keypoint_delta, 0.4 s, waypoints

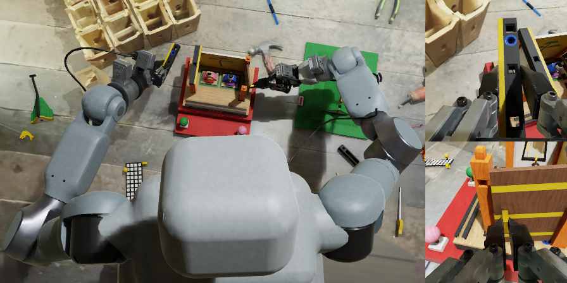R 130 1397 417, -87 48 -8, -10 0 100, 6. L -134 1272 449, 44 67 60, 89 -22 -41, 21. Camera 1544, 0 99 17, 100 0 0

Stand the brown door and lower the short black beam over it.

R500500500499500506500500494 L681469533389516543425489520
